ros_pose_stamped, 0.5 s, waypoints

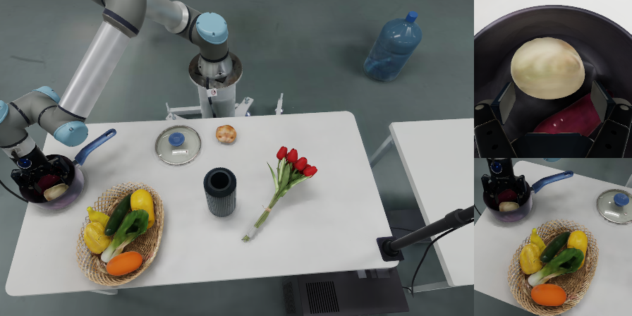R 748 -227 50, 22 22 -95, 71 -70 0, 82. Camera 855 470 960, -44 -18 -88, -40 91 1
pose: {position: {x: 0.7479, y: -0.2266, z: 0.0504}, orientation: {x: -0.912, y: -0.380, z: -0.143, w: 0.060}}
gripper: {position: 0.0822}

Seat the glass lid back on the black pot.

pose: {position: {x: 0.7378, y: -0.2369, z: 0.0905}, orientation: {x: -0.912, y: -0.380, z: -0.144, w: 0.060}}
gripper: {position: 0.0821}
